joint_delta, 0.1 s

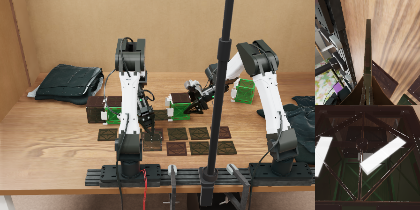R joints 21 130 79 -15 -55 -61, 385 39 41, -6 85 -52, 100 8 0, 77. L joints -3 122 70 -87 22 -92, 183 180 59, -71 -35 -62, 66 0 -75, 6. Camera -862 171 862, 84 -1 -54, -1 -100 0

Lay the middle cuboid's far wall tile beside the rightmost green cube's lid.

R490499503487497485489 L499536497510499496494
